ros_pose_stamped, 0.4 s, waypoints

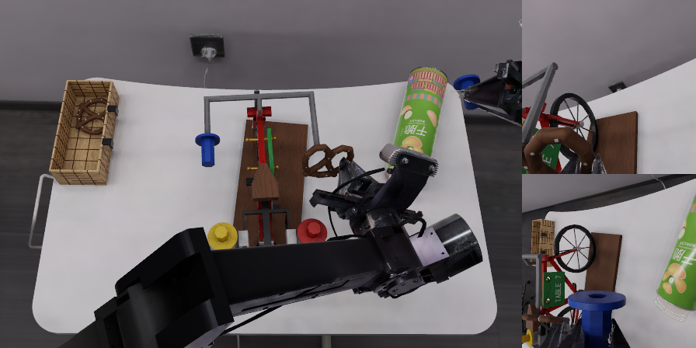R 400 -276 247, 38 67 -64, 4 -70 -71, 17. L 333 -121 177, 93 23 -30, 4 -85 -53, 9. Camera 2 0 866, 42 0 -91, 0 -100 0
right_pose: {position: {x: 0.4001, y: -0.2759, z: 0.2470}, orientation: {x: -0.904, y: 0.055, z: -0.187, w: 0.380}}
right_gripper: {position: 0.0166}
left_pose: {position: {x: 0.3335, y: -0.1210, z: 0.1772}, orientation: {x: -0.795, y: 0.140, z: -0.540, w: 0.239}}
left_gripper: {position: 0.0094}

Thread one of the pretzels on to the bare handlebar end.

right_pose: {position: {x: 0.4003, y: -0.2761, z: 0.2470}, orientation: {x: -0.904, y: 0.055, z: -0.187, w: 0.379}}
right_gripper: {position: 0.0000}
left_pose: {position: {x: 0.3432, y: -0.1234, z: 0.1777}, orientation: {x: -0.797, y: 0.133, z: -0.544, w: 0.225}}
left_gripper: {position: 0.0000}
